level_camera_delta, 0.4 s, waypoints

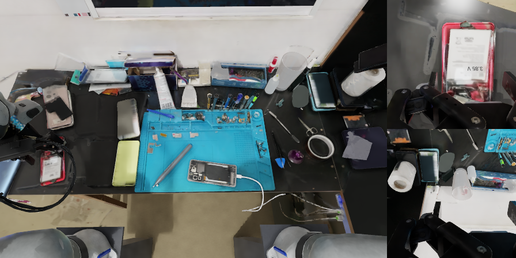R 357 322 279, 2 89 45, -100 3 -2, 88. L -483 682 204, 7 97 -25, -96 0 -27, 87. Camera 711, 0 91 42, 100 0 0

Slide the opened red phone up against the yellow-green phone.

L498522504500500500501
